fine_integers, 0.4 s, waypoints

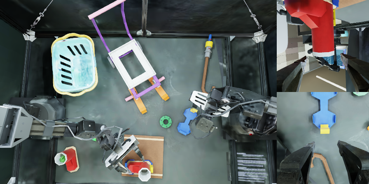R 50 -247 109, -15 8 -99, 43 90 1, 40. L -186 24 132, -65 -63 -43, 70 -72 -1, 58. Camera 3 7 866, 15 2 -99, 1 -100 -1
4957,-24689,10917,-6582,-29082,-643,4047,-18647,2447,13190,21863,8930,-13906,5838

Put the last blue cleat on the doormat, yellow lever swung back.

4093,-24241,5654,-6483,-29098,-634,4120,-18646,2428,13207,21846,8932,-13913,5935
